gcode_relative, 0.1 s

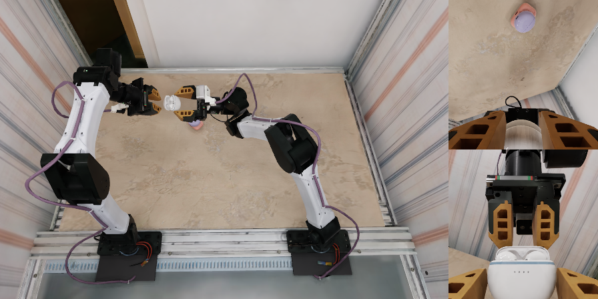R 376 143 252, -9 97 22, 94 1 35, 49. L 376 206 251, 30 -57 -76, 94 6 33, 22. Camera -174 0 939, 49 0 -87, -1 -100 0

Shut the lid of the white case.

T1 G91 G1 X0.0 Y0.0 Z0.0 A0.0 B0.0 C0.0 S7.8
T2 G91 G1 X-2.1 Y-3.9 Z2.2 A0.8 B-1.4 C-1.9 S2.0
